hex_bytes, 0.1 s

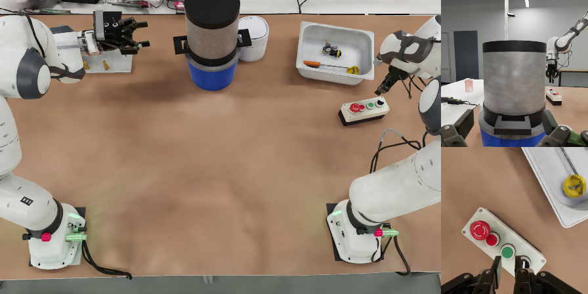R 619 1088 752, -11 99 3, 59 4 81, 21. L -242 975 907, 99 -3 16, 16 -1 -99, 88. Camera 1250, 2 91 42, 100 -2 0

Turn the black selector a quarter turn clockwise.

79384983C7D07AB832BFE800800800800800800000
